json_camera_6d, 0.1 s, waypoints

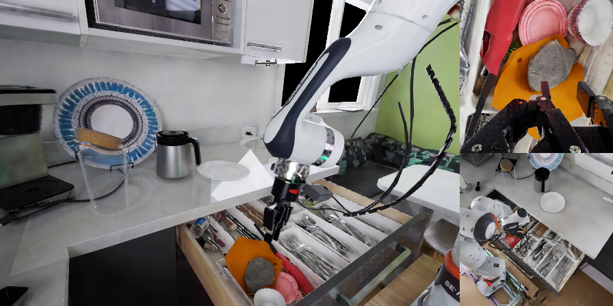R 117 233 616, -27 96 5, -60 -12 -79, 36. Camera 378, 4 -95 -30
{"arm": {"position": [0.117, 0.233, 0.616], "rotation": [0.756, 0.244, -0.607, -0.597, -0.121, -0.793], "gripper": 0.036}}

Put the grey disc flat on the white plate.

{"arm": {"position": [0.111, 0.262, 0.633], "rotation": [0.750, 0.238, -0.617, -0.613, -0.099, -0.784], "gripper": 0.036}}
